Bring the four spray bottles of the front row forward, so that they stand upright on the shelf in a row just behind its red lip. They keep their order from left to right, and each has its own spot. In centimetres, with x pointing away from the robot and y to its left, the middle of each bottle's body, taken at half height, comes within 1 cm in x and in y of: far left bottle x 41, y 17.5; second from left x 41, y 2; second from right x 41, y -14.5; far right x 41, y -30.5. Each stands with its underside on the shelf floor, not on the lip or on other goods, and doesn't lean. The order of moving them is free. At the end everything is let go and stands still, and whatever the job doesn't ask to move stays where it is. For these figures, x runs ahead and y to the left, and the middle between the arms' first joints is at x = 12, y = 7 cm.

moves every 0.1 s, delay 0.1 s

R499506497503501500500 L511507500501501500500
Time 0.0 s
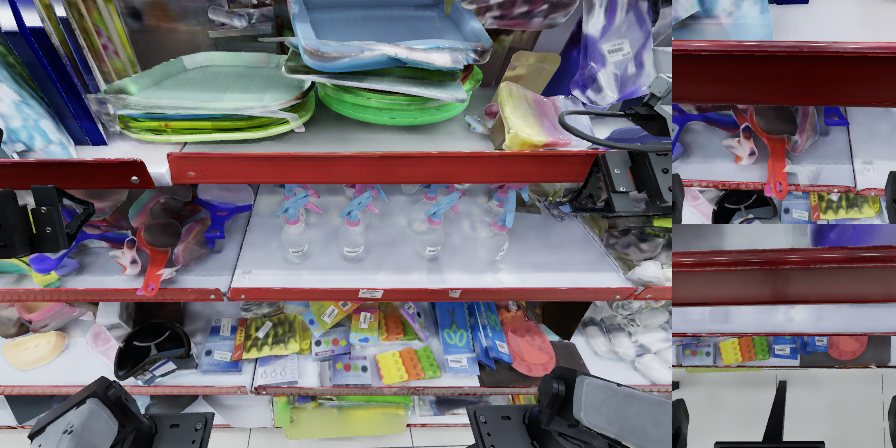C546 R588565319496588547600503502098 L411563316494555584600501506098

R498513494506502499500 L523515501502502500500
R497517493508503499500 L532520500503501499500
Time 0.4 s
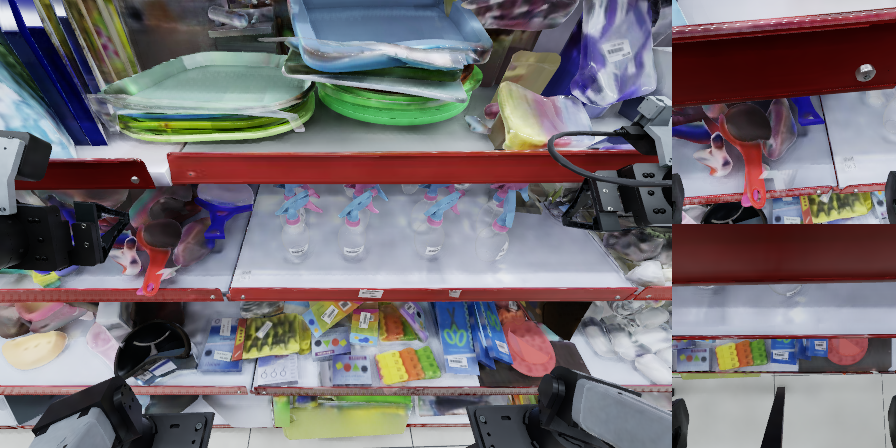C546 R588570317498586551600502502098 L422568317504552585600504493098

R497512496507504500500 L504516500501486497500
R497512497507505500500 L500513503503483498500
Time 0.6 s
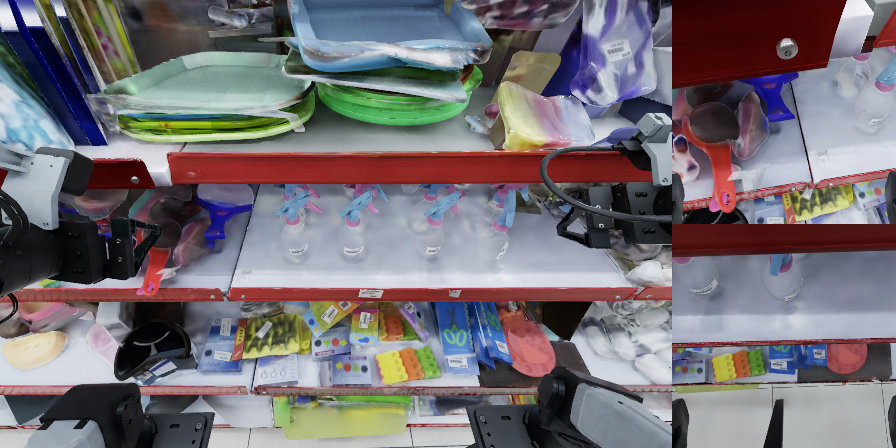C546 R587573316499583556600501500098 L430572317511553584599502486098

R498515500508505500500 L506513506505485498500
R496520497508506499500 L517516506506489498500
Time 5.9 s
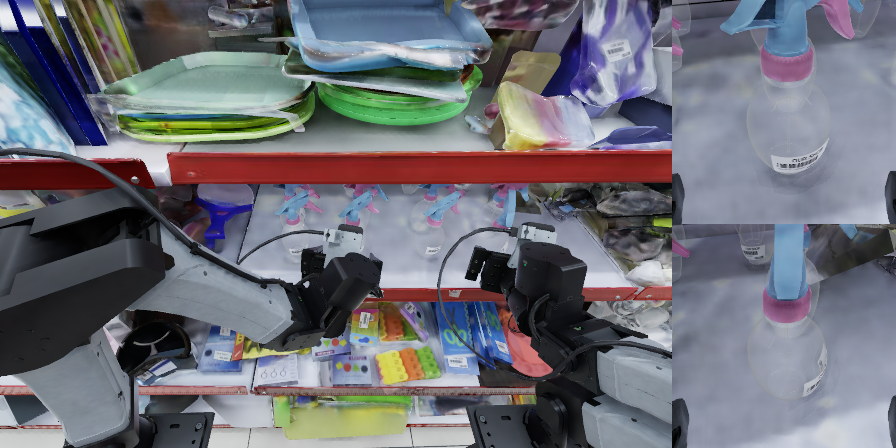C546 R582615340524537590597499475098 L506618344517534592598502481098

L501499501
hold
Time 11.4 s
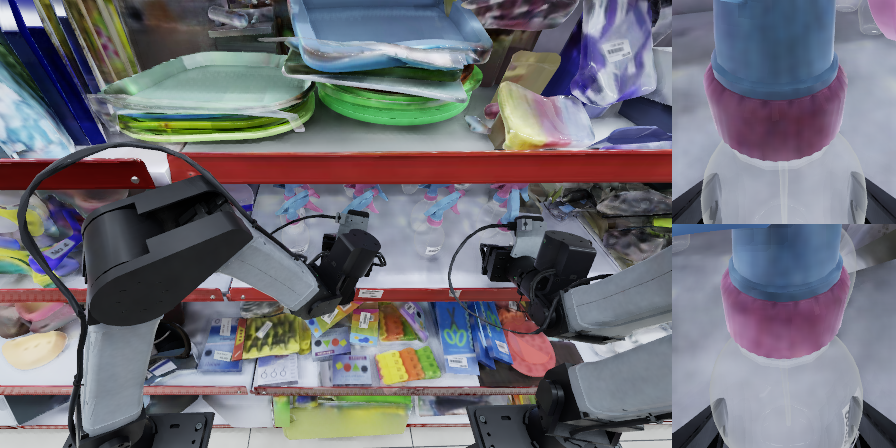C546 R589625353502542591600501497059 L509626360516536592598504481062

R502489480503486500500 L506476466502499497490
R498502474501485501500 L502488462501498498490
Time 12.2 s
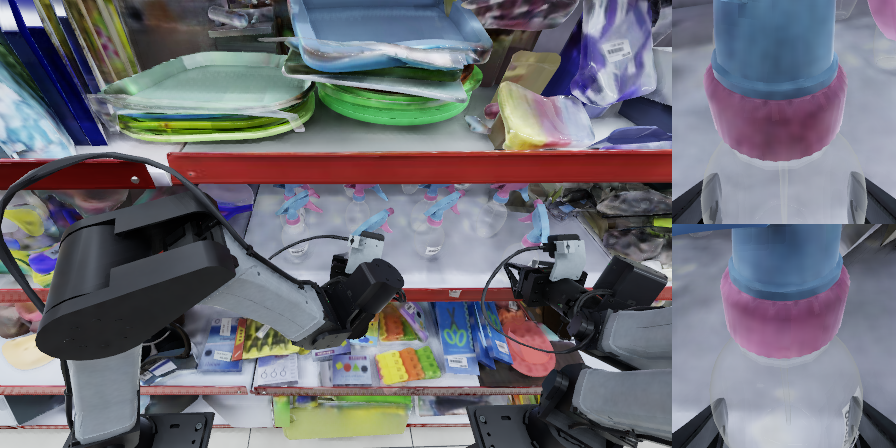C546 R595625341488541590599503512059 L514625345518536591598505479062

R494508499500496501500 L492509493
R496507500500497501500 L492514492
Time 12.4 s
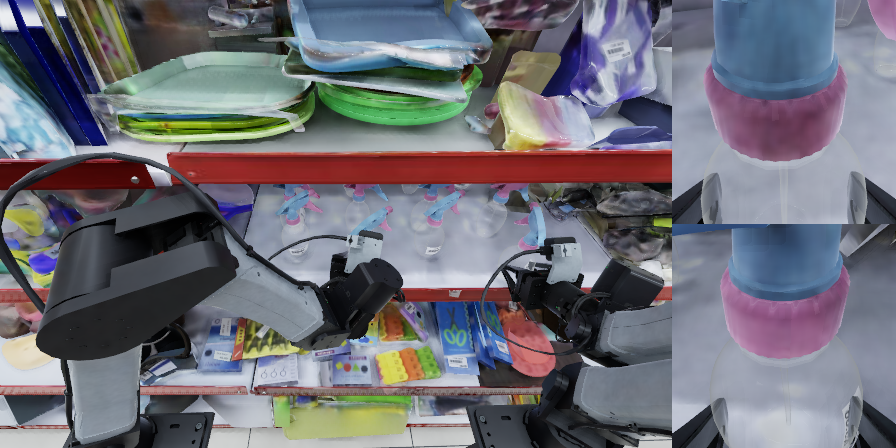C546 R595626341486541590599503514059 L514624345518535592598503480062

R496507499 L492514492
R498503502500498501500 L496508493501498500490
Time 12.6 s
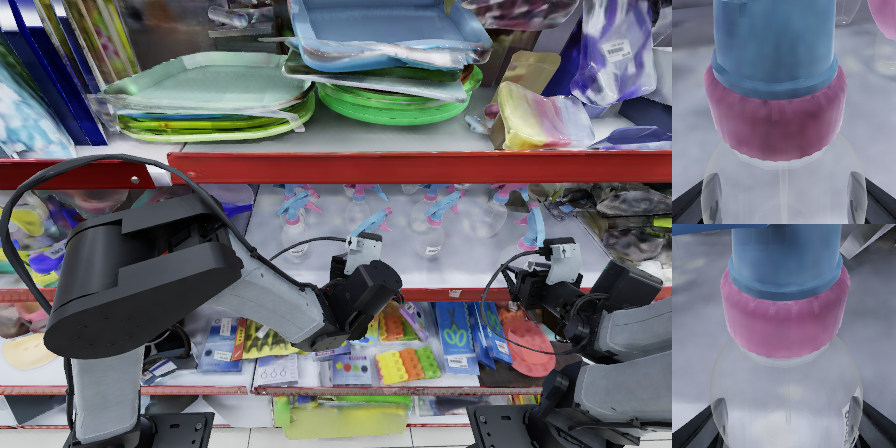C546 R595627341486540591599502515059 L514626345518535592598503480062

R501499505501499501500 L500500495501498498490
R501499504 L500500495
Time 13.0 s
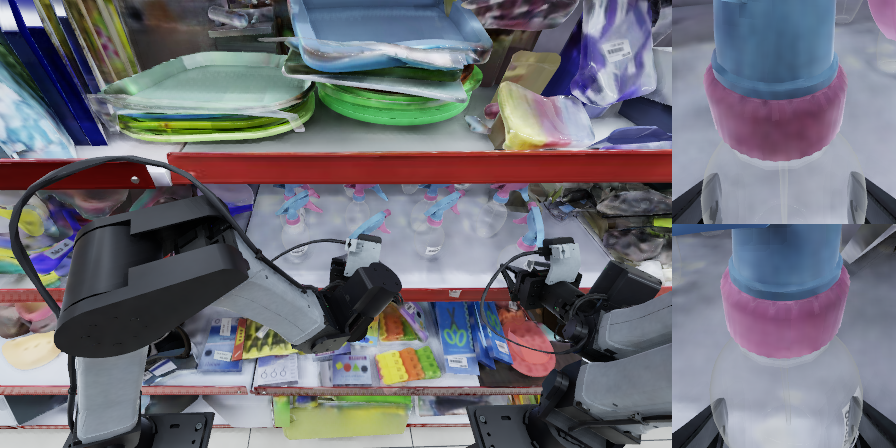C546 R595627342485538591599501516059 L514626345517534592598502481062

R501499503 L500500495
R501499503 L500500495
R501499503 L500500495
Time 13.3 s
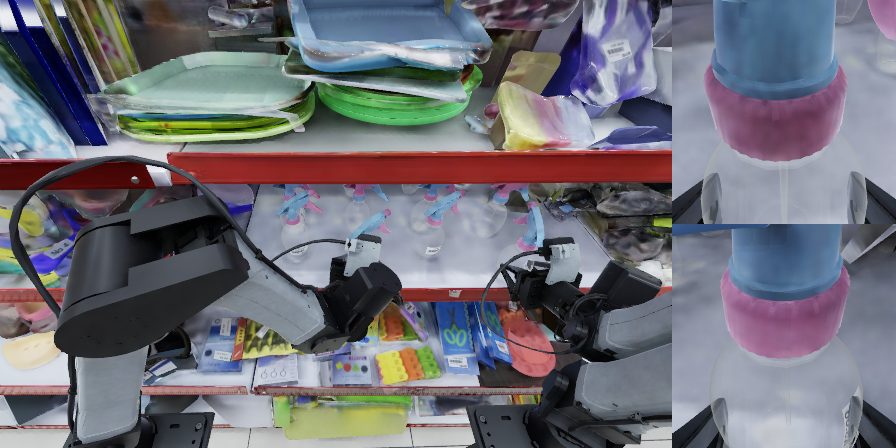C546 R595627342485538591599501516059 L514627345517534592598502481062

R501499503 L500500496
R501499503 L499500497
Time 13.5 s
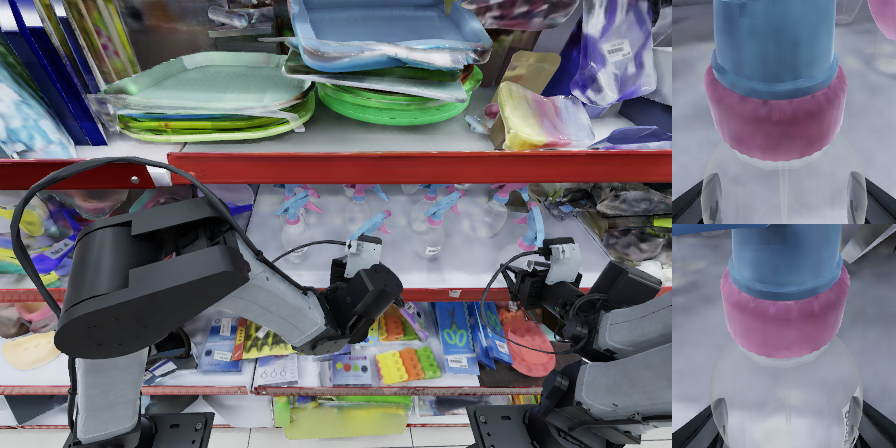C546 R595627342485538591599501516059 L514626345517534592598501481062

R501499503
R501499503
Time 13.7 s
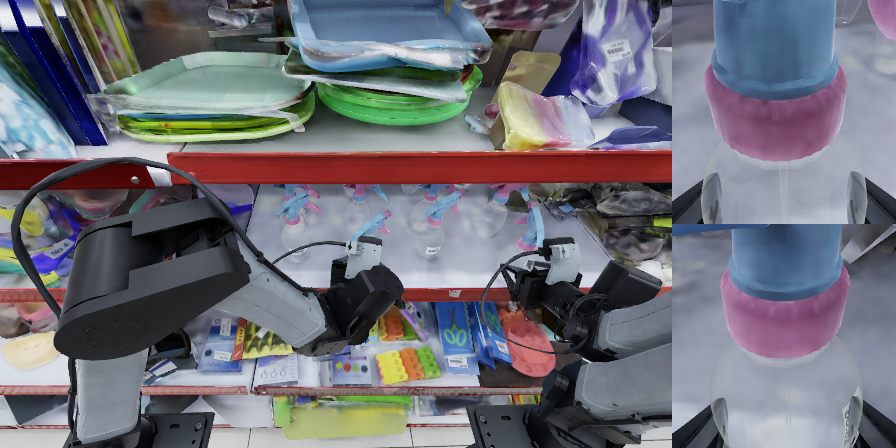C546 R595627342485538591599501516059 L514626344517534593598501481062

R501499503
R501499502
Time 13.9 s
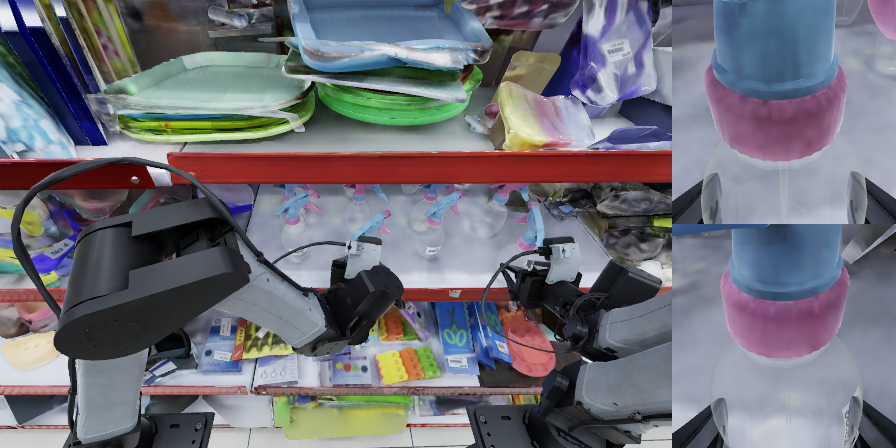C546 R595627342485538591599501516059 L514626344517534593598501482062

R501499502
hold
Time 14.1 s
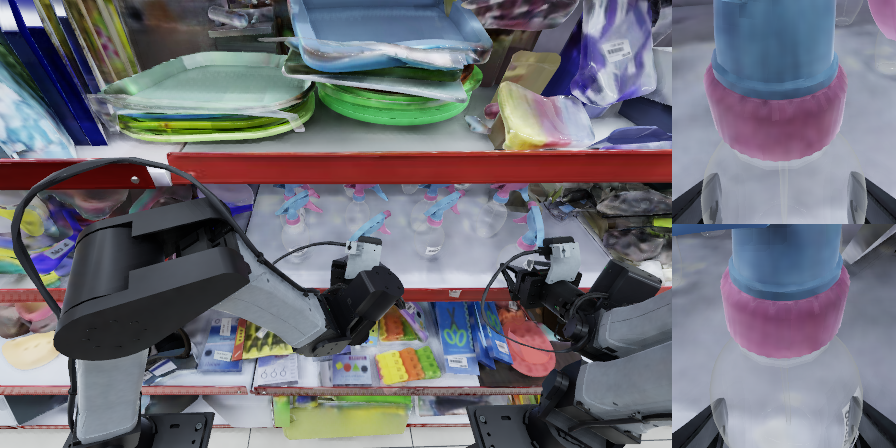C546 R595627342484538591599501516059 L514626344517534593598501482062

hold
hold
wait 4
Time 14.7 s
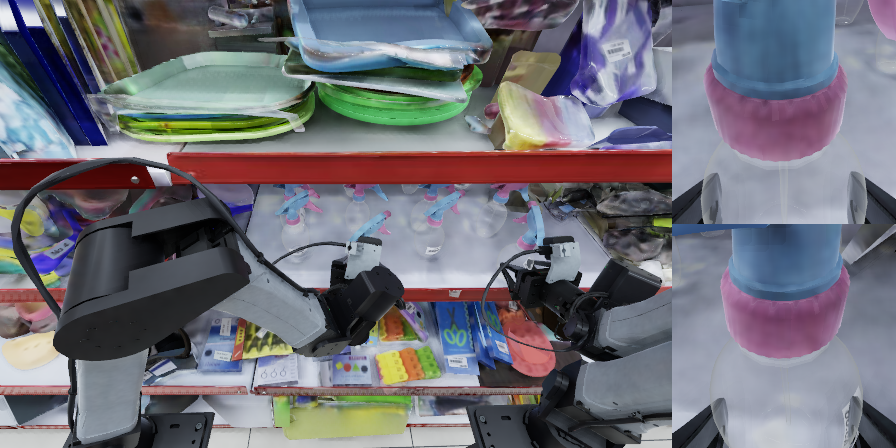C546 R595627342484538591599502516059 L514626344517534593598501482062

hold
R500499500500500500539 L500500500500500501538
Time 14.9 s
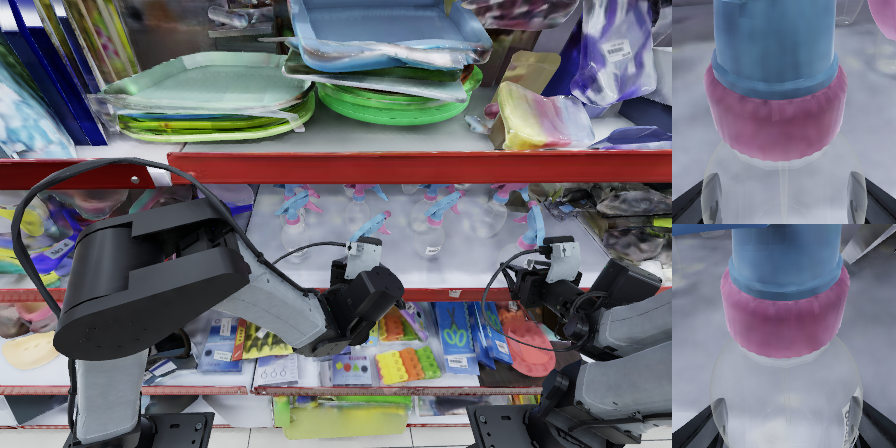C546 R595627342484539591599502516059 L514626344517534593598501482062

R500499500500500499539 L500500500500500501538
R500499500500500499520 L500499500500500500522
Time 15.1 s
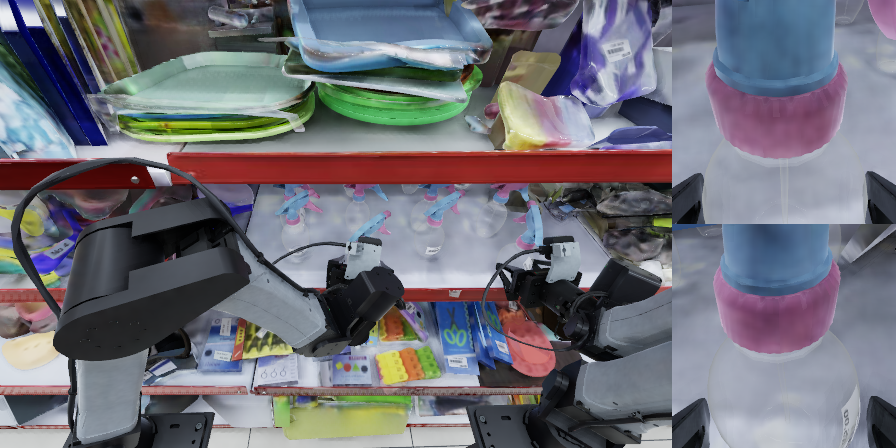C546 R595627342484539591599503516087 L514627344516534593598502482087

R500498501
R500497501
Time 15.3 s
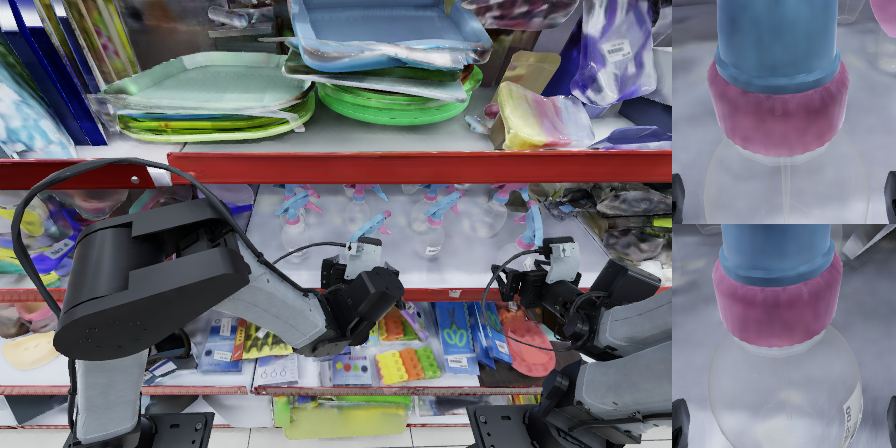C546 R595627342484540590599503516097 L514627344516534593598502482098

R501497501
R502487490 L498491489
R503478479 L495483478
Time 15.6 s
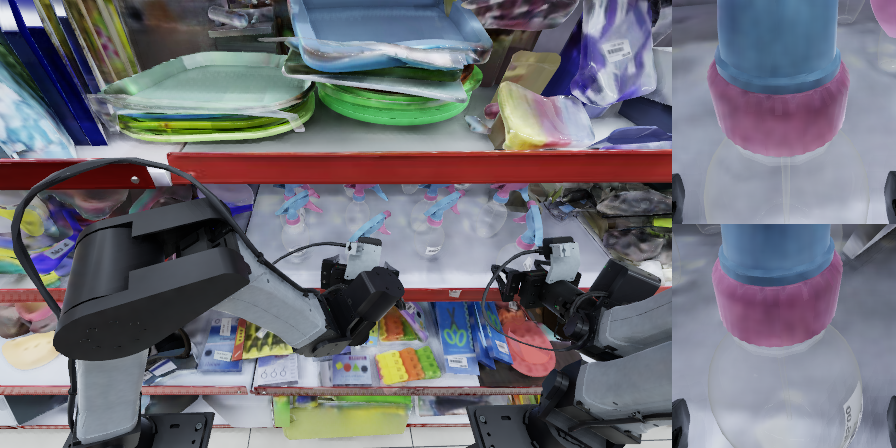C546 R595628341484541590599505515097 L514627344516534593598503482098

R499465473503499495500 L490474470
R492463473502498492500 L485466469502500495500
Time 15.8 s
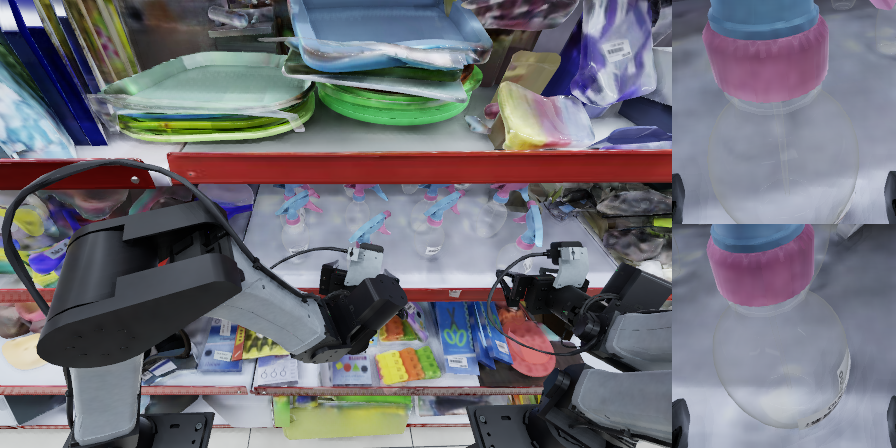C546 R595626336485545588599510512097 L513627339516536592598506481098

R490464477502497490500 L482469473502499495500
R483469484502498489500 L474477479502499496500
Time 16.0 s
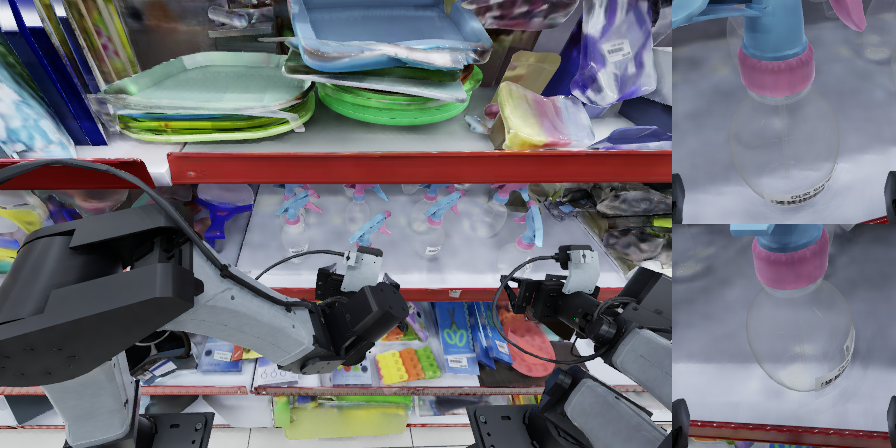C546 R593622330485547587599511511097 L512622334517536592598505480098

R474476489501499490500 L466483483501498496500
R471483491499501492500 L463487486501498498500
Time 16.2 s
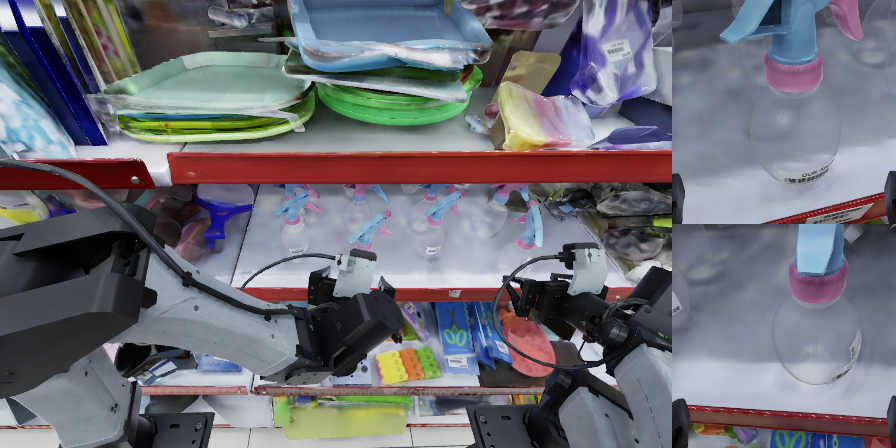C546 R589617327485547587599507513097 L508619330518535592598504479098

R474489497499506494500 L462489493501499497500
R476493502499510496500 L461492498
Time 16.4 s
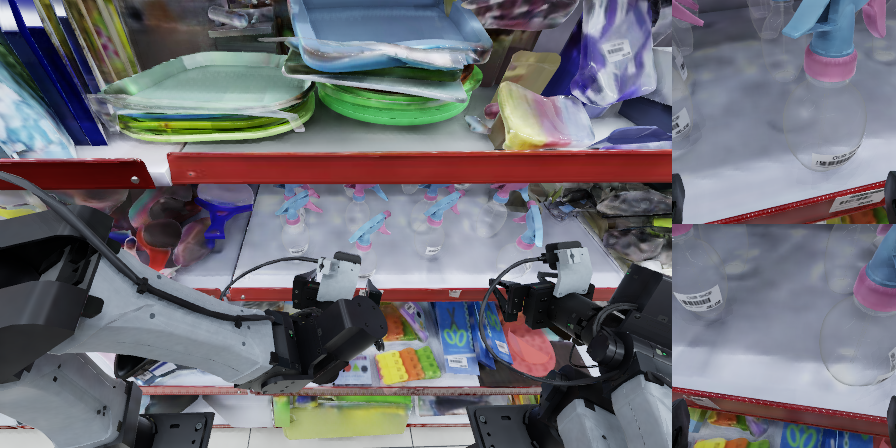C546 R581615325482548586598503519097 L502617327518535592598504480098

R480496503499514498500 L461495502
R486499507500519500500 L462497508
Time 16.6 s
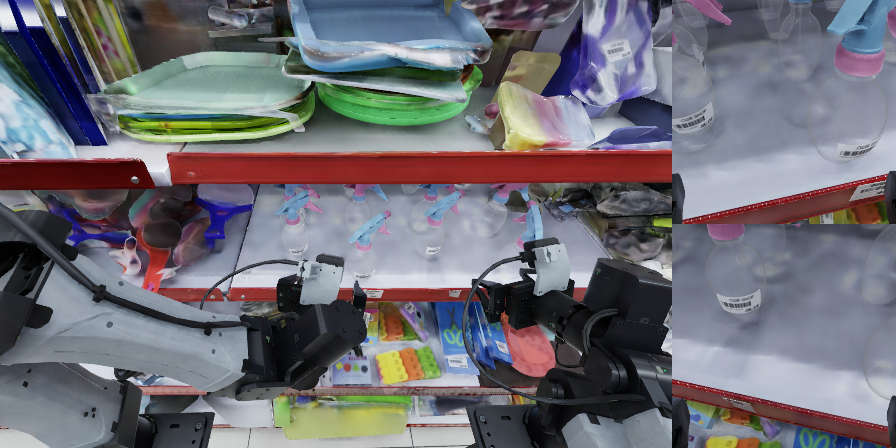C546 R571614325477549584597501526097 L496616326518534592598502480098

R489498514504522500500 L462499514500502500500
R491499517505523500500 L464502515499503502500
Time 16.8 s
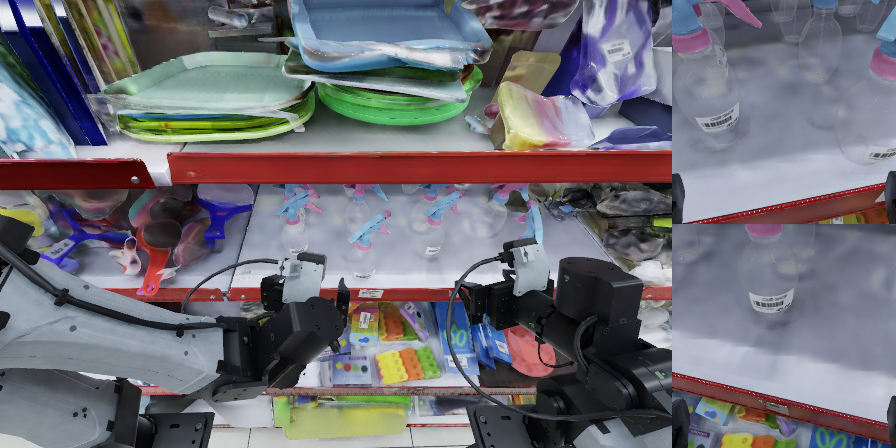C546 R564613326477549584597502526097 L489615327517532593598500482098

R495506520505522499500 L470504519499505503500
R498508522507521498500 L477504521499506503500
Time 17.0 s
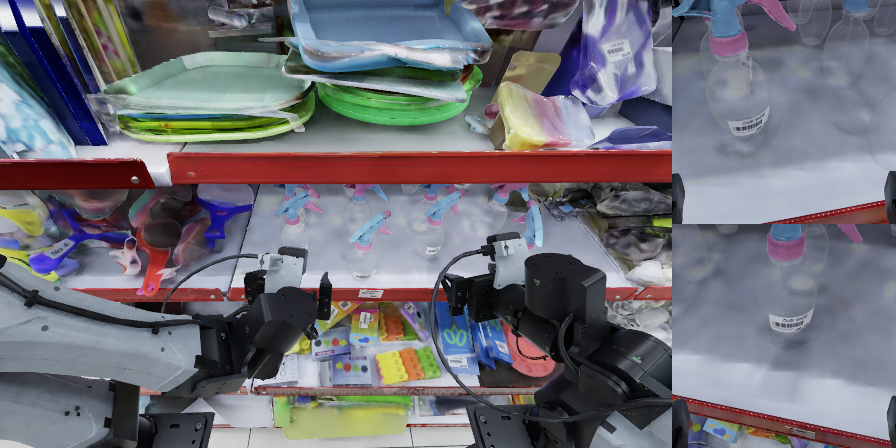C546 R558612329480547586598503521097 L482615330516532593599499483098

R499511519506517497500 L482505520499506504500
R501516513504513496500 L487505515499507504500
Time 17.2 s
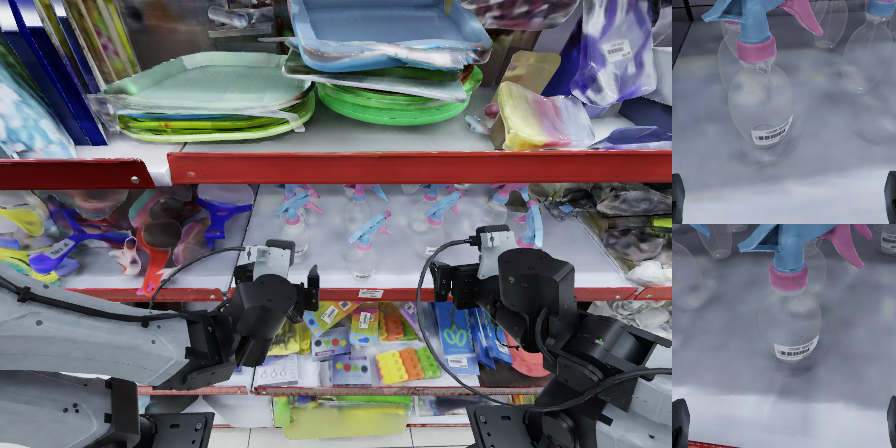C546 R555611334486542590599503514097 L477616334515532593599499484098

R505514511504510496500 L493503513499507503500
R507512509504508496500 L497503512499506502500
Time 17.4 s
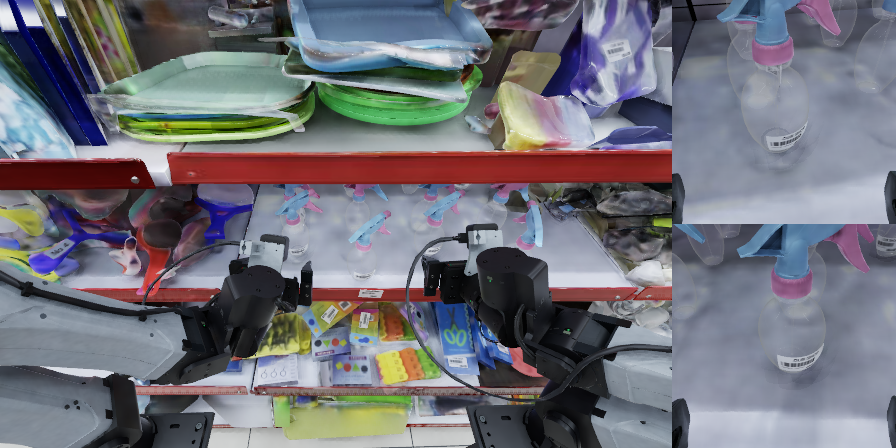C546 R553612337490540591599503510097 L475616337516533593599500483098

R508512507503506496500 L500502511500506501500
R508511505502504496500 L500504510500505502500
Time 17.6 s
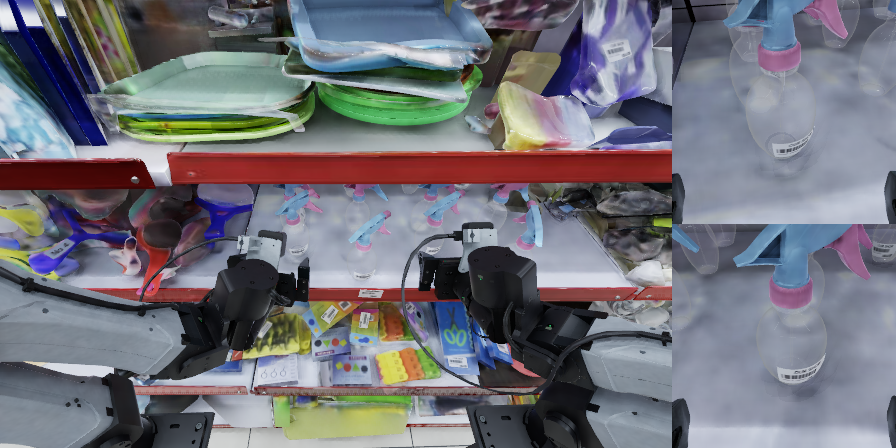C546 R553613339492537592600503507097 L474616339517533593598499482098

R507511503501503495500 L500506508499504503500
R508510503502503495500 L500505508499504503500
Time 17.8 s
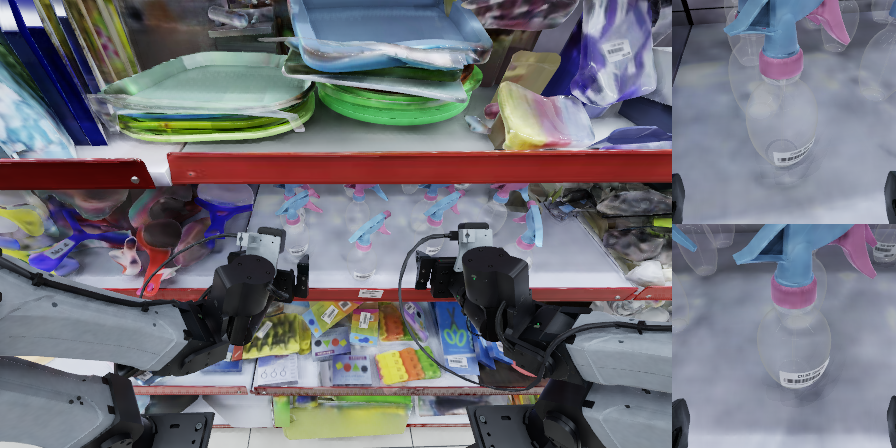C546 R552614341493536593600503506097 L474616341518533593598500481098

R508510504502503495500 L500502509499504501500
R509511503501503495500 L500501510500503501500
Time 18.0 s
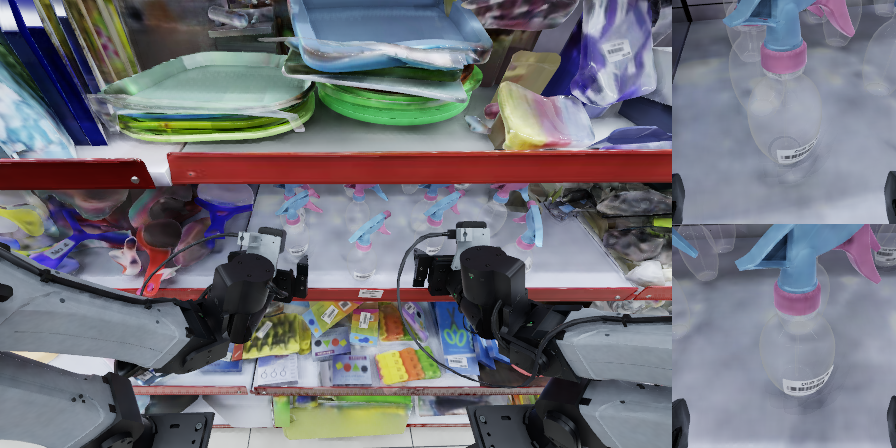C546 R551614342493535594600504506097 L473617342518534592598501481098

R509510500500503495500 L502500508500503500500
R509508497499502495500 L503499505500503501500
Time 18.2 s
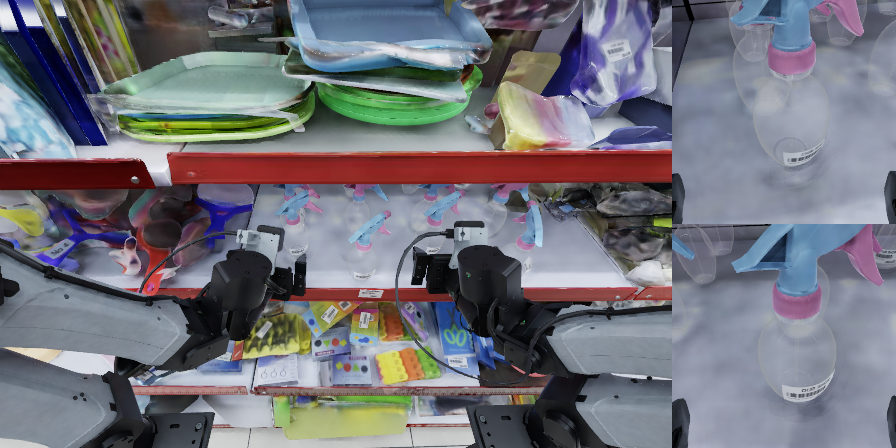C546 R551615343494534594600503505097 L472618343518534592598501481098

R509506496500502495500 L504497504501503500500
R509505496500502496500 L504496504
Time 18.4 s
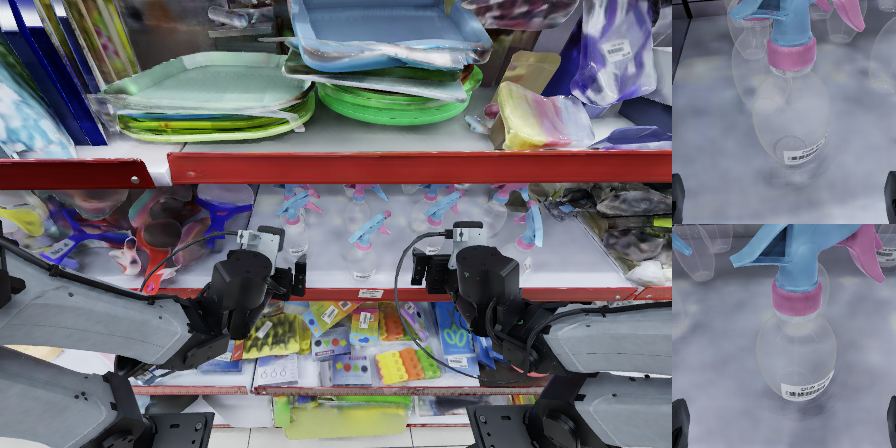C546 R551616343494534594600503505097 L472619343518535592598501480098

R509505496500502496500 L503496505
R509505496500502496500 L503497504
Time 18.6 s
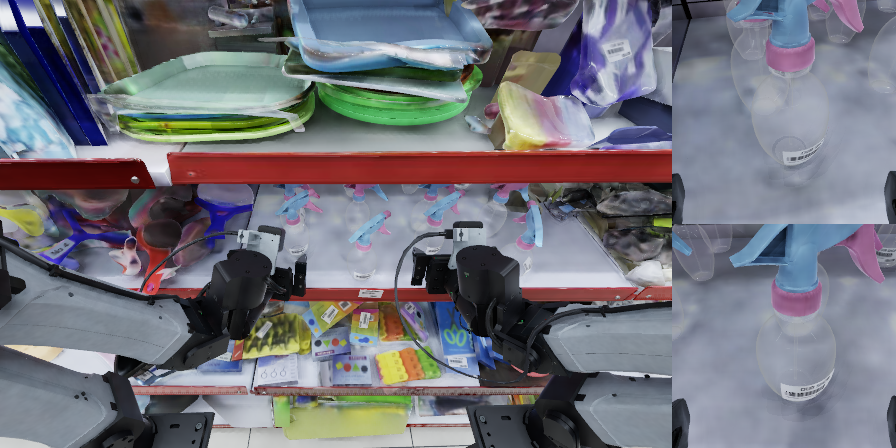C546 R551616343494534594600503505097 L472618343518535592598501480098

R508505496500502496500 L503497504
R508505496500502496500 L503497504
R508505496500502496500 L503496504
R508505496500502496500 L503496504
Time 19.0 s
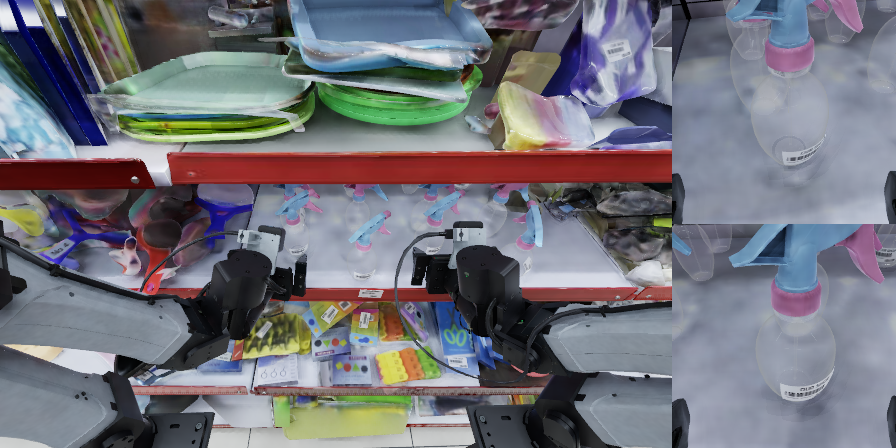C546 R551616343494534594600503505097 L473618343519535592598501480098

R508505496500502496500 L502497504
R507504497500502497500 L502497504
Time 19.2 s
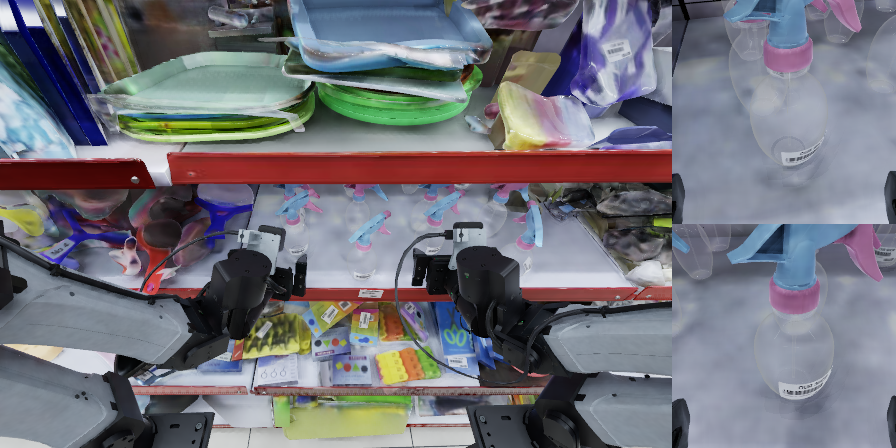C546 R552616343495535594600502505097 L473618343519535592598501479098

R505502498 L502497504
R503500499 L502497503
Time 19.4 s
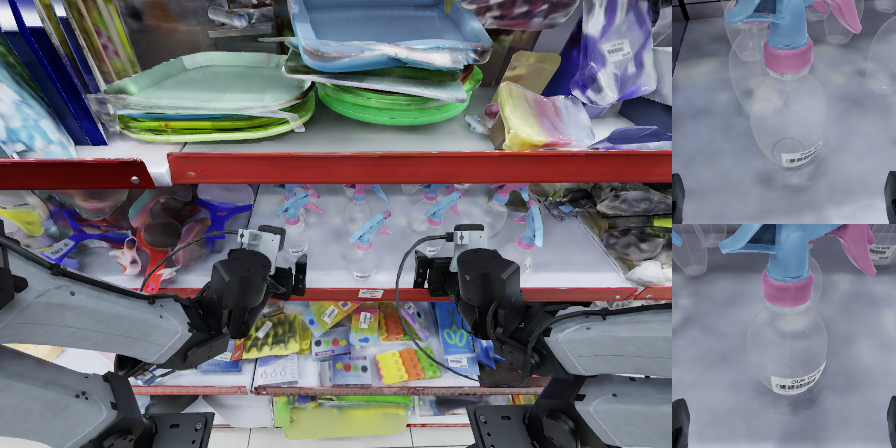C546 R553617343496535594600500504097 L473618343519535592598501479098

R502500499 L502496503
R502500499 L502496503
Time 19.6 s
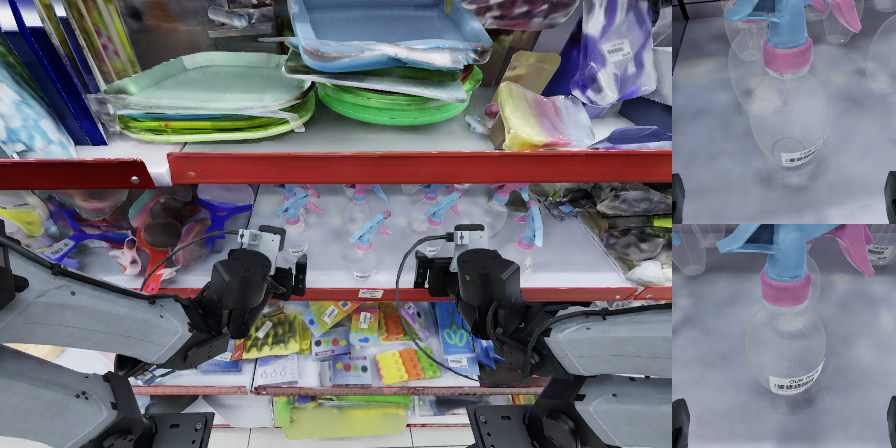C546 R553617343496535594600500504097 L473618343519535592598501479098

R502500499 L502496503
R502500499 L502496503
L502496503
L502496503
L502496503
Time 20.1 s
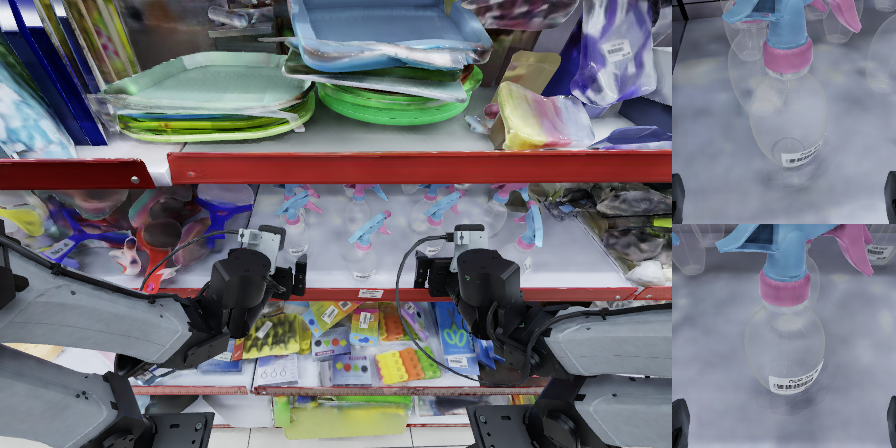C546 R553617343496535594600500504097 L473618343519535592598502479098

L502497502
L501498501
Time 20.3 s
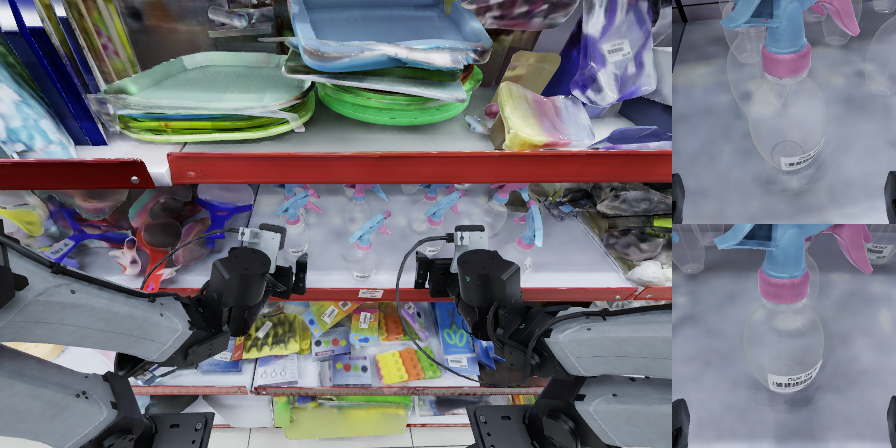C546 R553617342497535594600499504097 L473618344520534592598502478098

hold
hold
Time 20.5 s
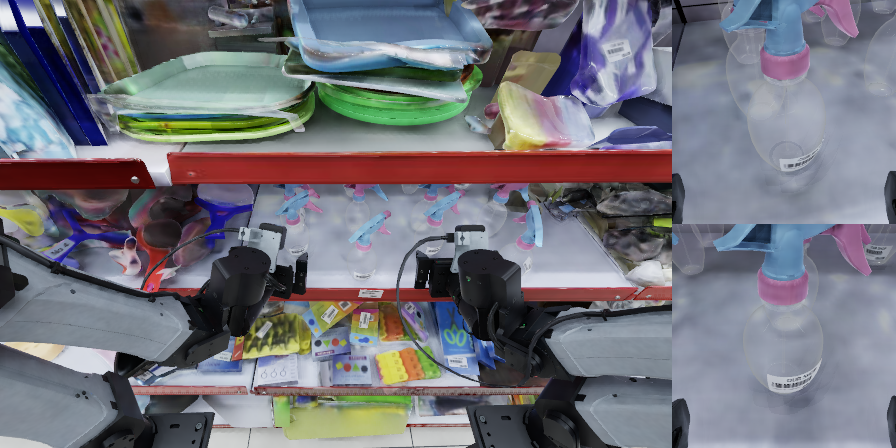C546 R553617342497535594600499504097 L473618344520534592598502478098

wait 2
R500506510 L503505510
R500511521 L506511519
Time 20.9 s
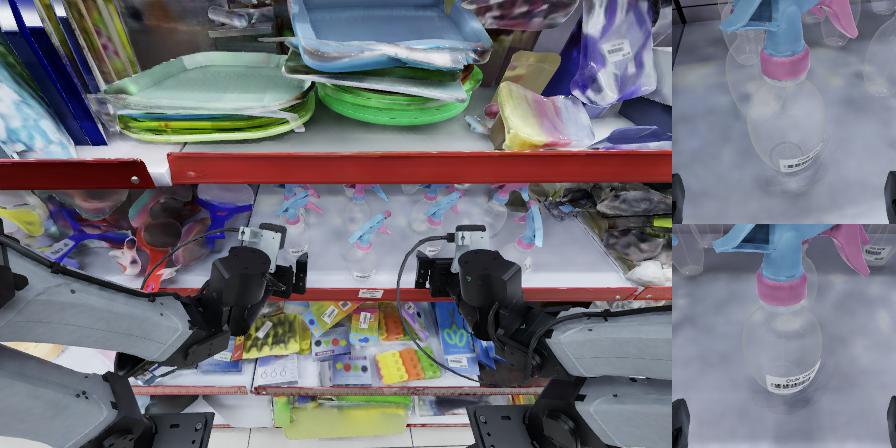C546 R554616343497533594600500503097 L473617344520533592598501478098

R499519527498499498500 L508518525
R494517528497496498500 L508519524498501502500
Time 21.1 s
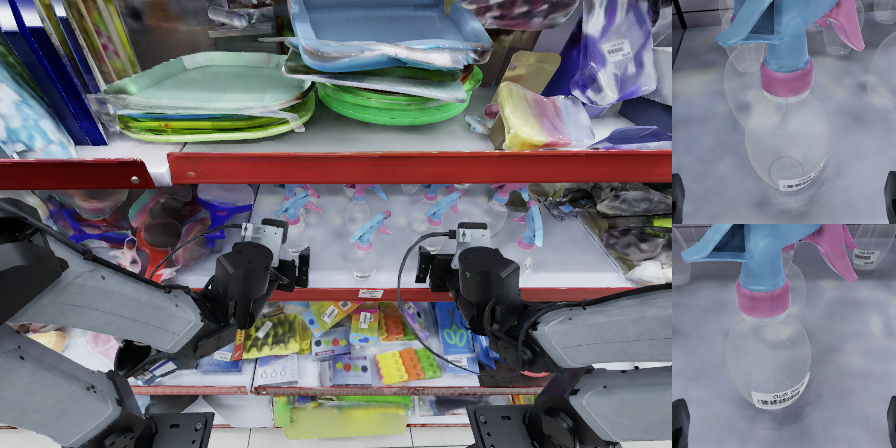C546 R556619346501533594600500499097 L474619349519532593598500479098

R489510529499495500500 L508515521
R487503521500494501500 L506510512
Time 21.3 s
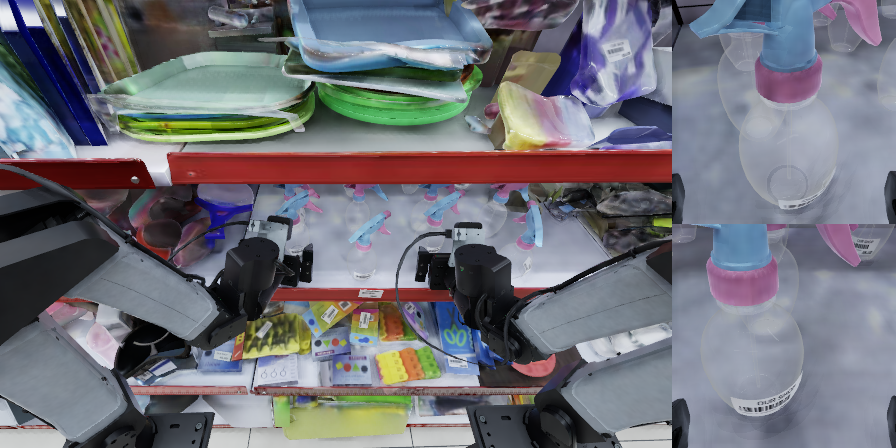C546 R557622350502535594600498498097 L475621353519533593598500480098

R487502518500495501500 L505509509
R488501518501495502500 L504508510
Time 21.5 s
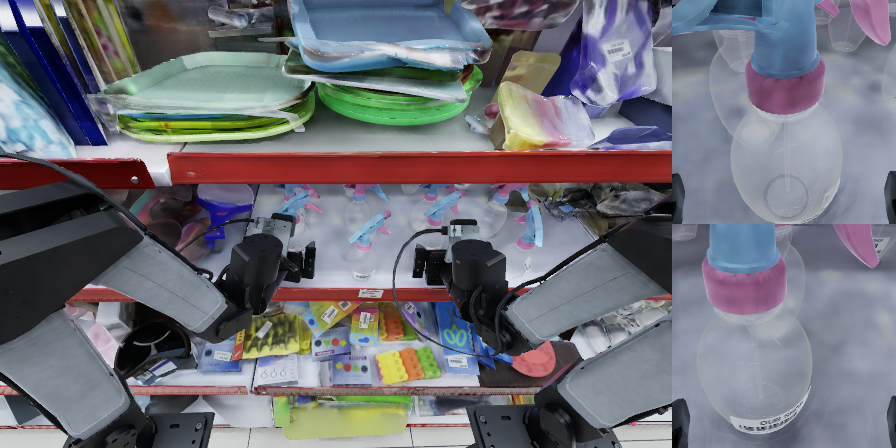C546 R557624352501535594600497500097 L476623355519533592598500479098

R489501520501496502500 L504508511
R490502518500496502500 L503508509
